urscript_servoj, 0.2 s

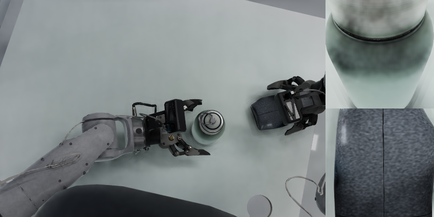R joints -9 -76 -71 -12 -78 -42 -88, 455 -222 24, -33 55 -77, 86 52 0, 113. L joints 77 -74 -52 -80 86 -33 12, 365 -61 53, 37 -91 -17, -93 -37 1, 108. Camera 196 -2 990, 20 5 -98, 25 -97 0
servoj([-0.1643, -1.3294, -1.2361, -0.2079, -1.3583, -0.7298, -1.5287]) # right
rq_move(16) # right
servoj([1.3494, -1.2960, -0.9153, -1.3952, 1.5068, -0.5844, 0.2069]) # left
rq_move(26) # left

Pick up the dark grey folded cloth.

servoj([-0.1830, -1.3333, -1.2262, -0.1845, -1.3604, -0.7286, -1.5300]) # right
rq_move(17) # right
servoj([1.3375, -1.3126, -0.9095, -1.3733, 1.5151, -0.5765, 0.2103]) # left
rq_move(27) # left
